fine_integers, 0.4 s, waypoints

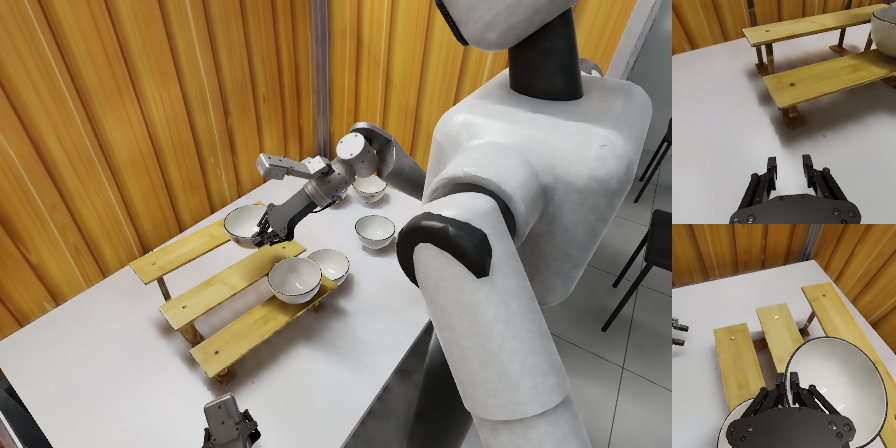R 395 133 246, 46 68 -57, 88 -44 18, 7. L 271 360 58, 83 -42 -38, -45 -89 0, 30. Camera -71 493 734, 47 -63 -62, -80 -60 0
39483,13294,24577,-20720,-14226,-12225,706,27100,35969,5850,23446,-5654,15808,3023

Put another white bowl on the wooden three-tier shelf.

32434,24638,23150,-18909,-15758,-11395,0,27107,35979,5859,23457,-5653,15810,3074
